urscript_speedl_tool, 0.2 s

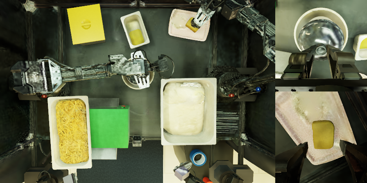R 303 788 331, -10 99 5, 59 2 81, 62. L 4 722 58, -1 100 1, -24 -1 97, 22. Camera 871, 0 100 -5, 100 0 0

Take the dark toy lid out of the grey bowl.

speedl(in_tool([0.003, -0.012, -0.003, 0.00, 0.00, 0.00]), a=5) # right
rq_move(0) # right
speedl(in_tool([0.060, 0.030, -0.025, 0.00, -0.01, 0.73]), a=5) # left
rq_move(255) # left
